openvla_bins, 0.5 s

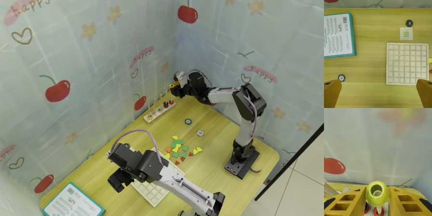R 60 -117 1392, -73 -22 65, 61 -63 48, 26. L -133 234 939, -37 27 89, 66 -59 45, 94. Camera 1211, 0 -60 -80

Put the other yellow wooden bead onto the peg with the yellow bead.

104 137 108 128 136 139 56 128 128 128 128 128 128 255
